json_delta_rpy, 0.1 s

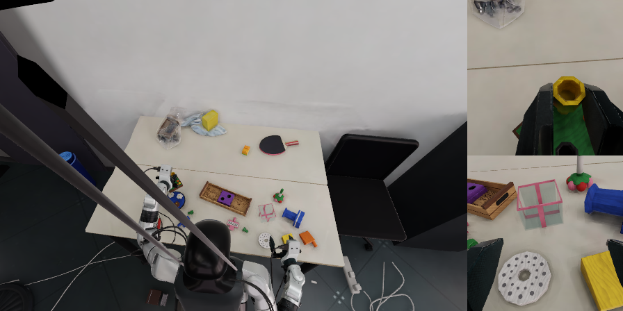R 182 -262 86, 93 21 -31, 16 -97 -17, 83. L 414 255 143, 86 -5 -51, -7 -100 -2, 22. Camera -119 -57 1012, 62 3 -79, 8 -100 3

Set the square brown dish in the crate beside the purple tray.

{"left": {"position": {"x": 1.7, "y": -24.6, "z": -2.5}, "rotation": {"roll": -0.2, "pitch": 0.2, "yaw": -7.4}, "grip": 0.18}}
